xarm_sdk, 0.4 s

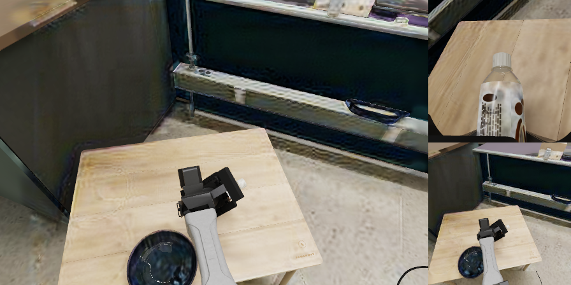R 545 33 117, 55 -50 -67, -83 -43 -35, 59. Camera 151 71 856, 65 -6 -76, -6 -100 3
arm.set_servo_cartesian([545.2, 33.1, 117.0, -152.2, -40.5, -81.5])
arm.set_gripper_position(681)

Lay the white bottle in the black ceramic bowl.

arm.set_servo_cartesian([493.7, 76.7, 149.8, -158.3, -47.9, -66.6])
arm.set_gripper_position(219)
